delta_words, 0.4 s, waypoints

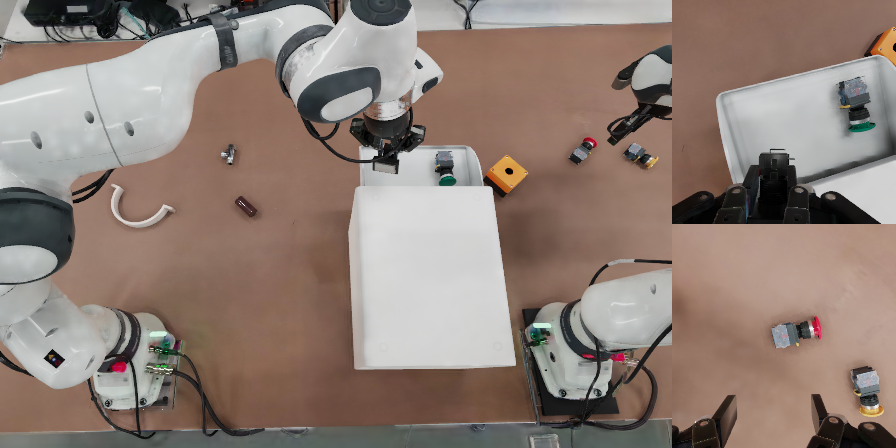R 700 859 564, 3 100 -1, 83 -2 56, 62. L 91 680 411, 13 99 6, 97 -12 -23, 23. Camera 1038, -2 93 36, 100 2 0

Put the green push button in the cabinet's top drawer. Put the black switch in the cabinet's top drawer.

R right 70 down 30 away 20 tipaway 1 ccw 5 tipleft 1 open 1 L right 60 down 30 away 30 tipaway 1 ccw 13 tipleft 1 close 23
